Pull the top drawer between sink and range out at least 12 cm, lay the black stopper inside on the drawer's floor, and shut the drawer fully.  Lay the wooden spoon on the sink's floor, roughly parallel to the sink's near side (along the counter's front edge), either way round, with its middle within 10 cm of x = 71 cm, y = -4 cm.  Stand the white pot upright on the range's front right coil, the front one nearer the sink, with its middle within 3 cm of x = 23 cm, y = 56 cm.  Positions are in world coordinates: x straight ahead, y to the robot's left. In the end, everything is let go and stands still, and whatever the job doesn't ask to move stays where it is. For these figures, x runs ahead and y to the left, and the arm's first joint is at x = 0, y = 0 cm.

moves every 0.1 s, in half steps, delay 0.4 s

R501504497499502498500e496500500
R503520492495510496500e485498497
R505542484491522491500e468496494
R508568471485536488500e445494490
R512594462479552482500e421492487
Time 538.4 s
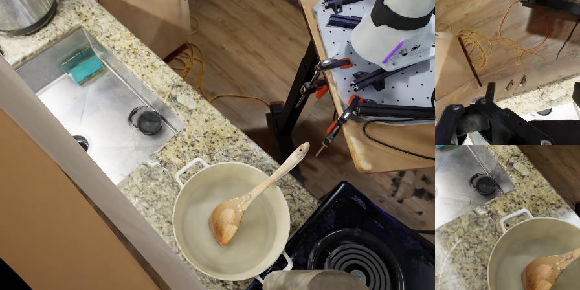C568 R506589393504596526536523410082e619498390

R512614453476566476500e398494486
R513632446475580470500e376498488
R514646436474592464500e357506489
R514654427477602456500e342516494
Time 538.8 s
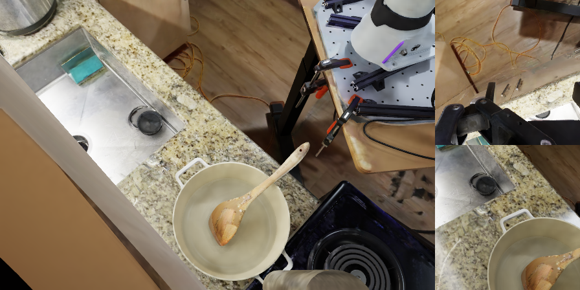C568 R508596389513597520524516404082e614498389

R515658420479612448500e327528502
R514658414483620441500e320544510
R510658411487626432500e317560521
R509656410492630423500e318576532
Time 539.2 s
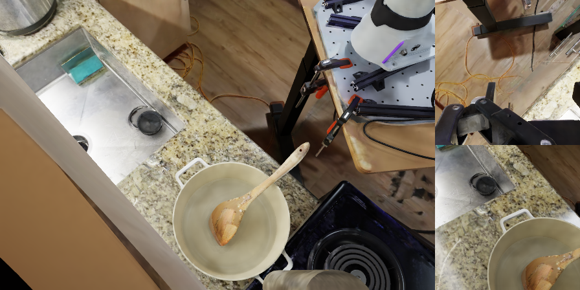C568 R513616380533594496483502401082e598498388

R507652409494632415500e321592541
R503648410497632407500e330608550
R500644414500630401500e344622559
R497640420502626395500e358632565
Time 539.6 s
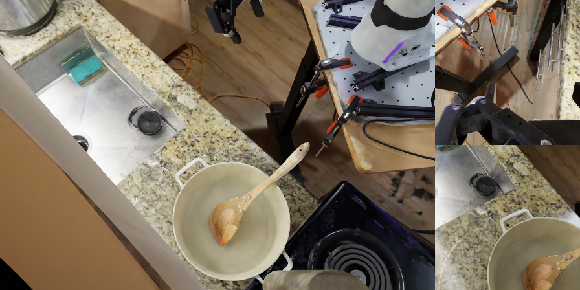C568 R519640367549579462430510430082e575505390

R495636426500620392500e376640569
R493630434499614390500e392644570
R492626441497606391500e410646569
R493618447496596396500e428642569
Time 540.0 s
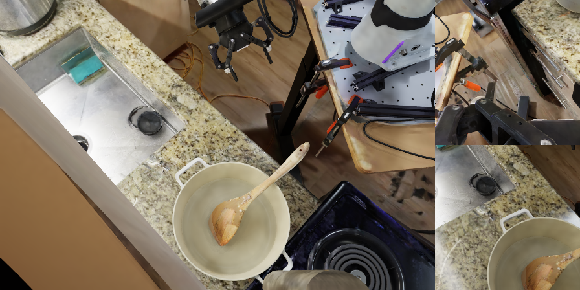C568 R523661354544555429414550485082e553519396

R495610455494588402500e444636565
R496598462494578411500e459624560
R495586469494568420500e472608551
R493572474494556433500e482592543
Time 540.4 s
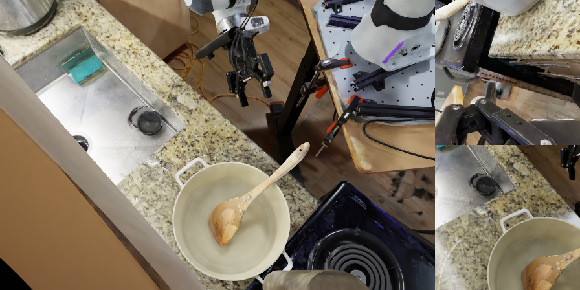C568 R525680345523536409457587523082e538538405

R491554482496544448500e489570535
R487536489495530464500e495548525
R483520493498518479500e499526519
R480508497499512489500
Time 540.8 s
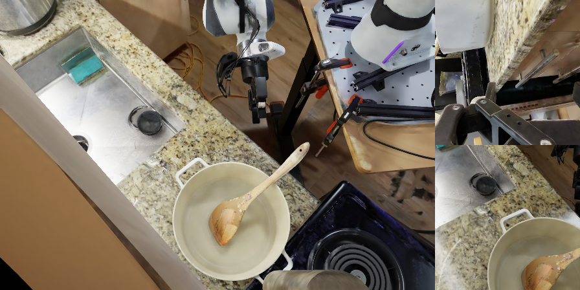C568 R528693340503528404506596528082e532554411

R478502498500508496500
R482500500501506497500
R485500501
R487500500
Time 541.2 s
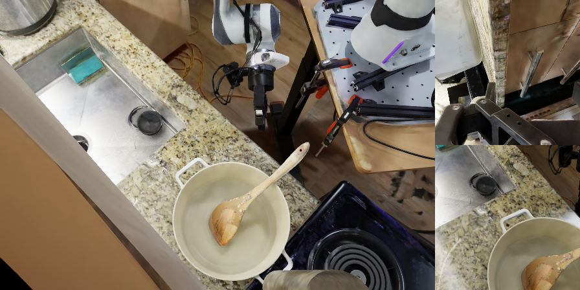C568 R529698339497526403523594525082e531561414

R487500500
R487500500
R489500501
R492500502
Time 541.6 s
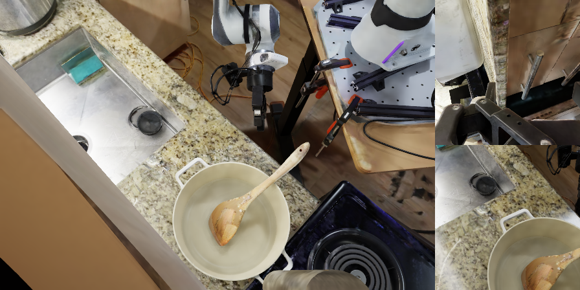C568 R528698338496526403523594524082e531561414

hold
hold
hold
hold
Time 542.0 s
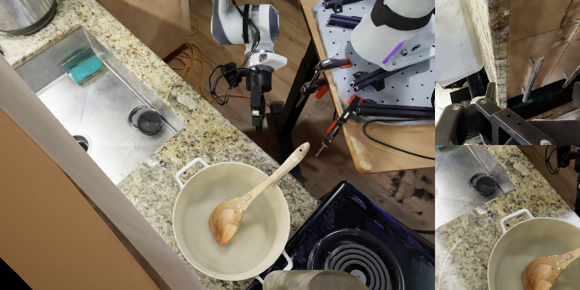C568 R527698338495526404524594524082e531561415

hold
R500520482500500500460
R499542467500500500460
R499550446500500500460
R501552436500498500460
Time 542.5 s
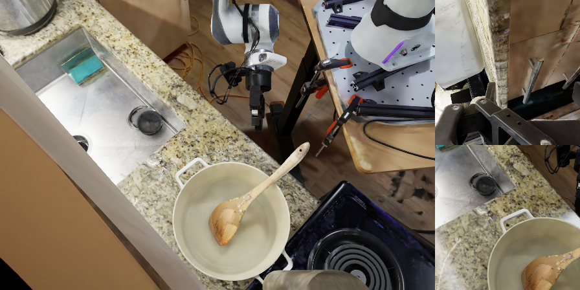C568 R526698339494526404525594524082e531562415

R505544441499496503465
R505536448500496504475
R503530458500496504484
R500524466502496504494
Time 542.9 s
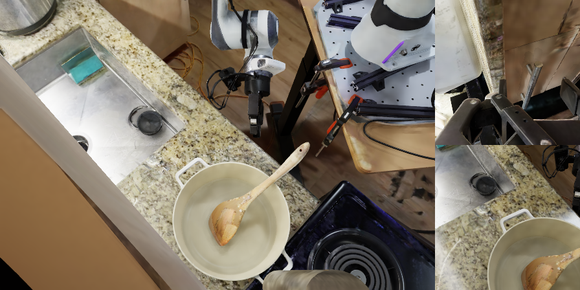C568 R525702333493526404527594524050e530565414

R501520472503496505500
R503518476503498505500
R504516478503498505500
R507514483
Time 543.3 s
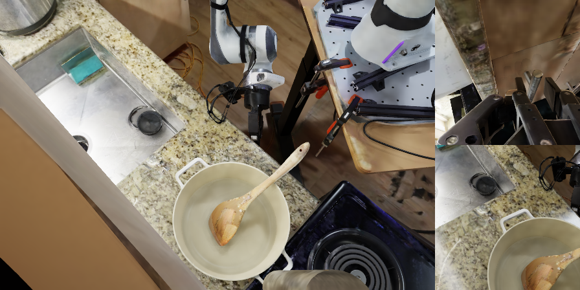C568 R525705326494525403527594523025e528570412

R507514483500496504500
R505514479500496504500
R502512478500496504500
R501510481500496504500
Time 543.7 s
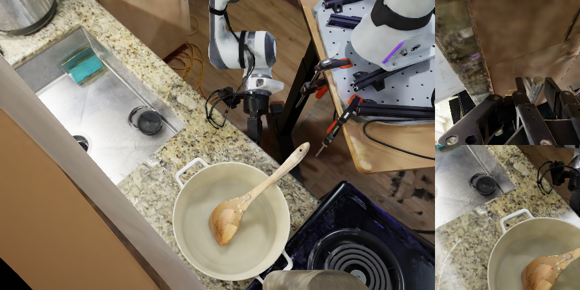C568 R525706324493526404527593523025e528572410

R501508484501496506500
R502506487501496506500
R501504488501496506500
R502502490
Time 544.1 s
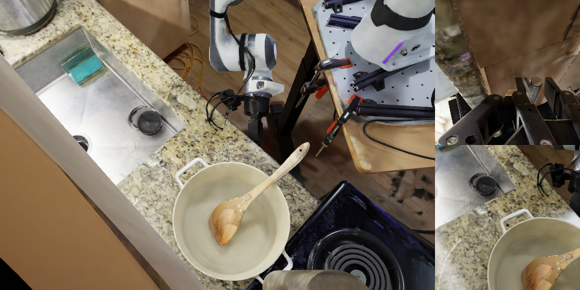C568 R525708322493526404527593523025e528573410

R502502490
R502502490500496504475
R502502490500496504475
R502502490500496504478
R504502491500498504487
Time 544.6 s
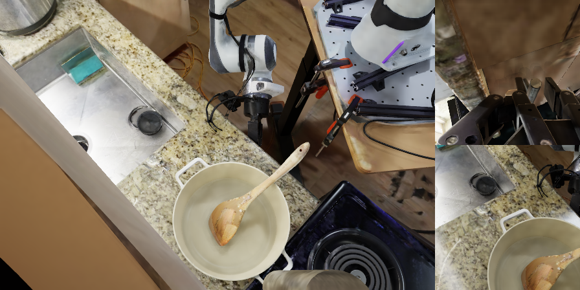C568 R525708322494526404527593524025e528574409

R504502491500498504487
R504502491500498504487
R504502491
R504502491
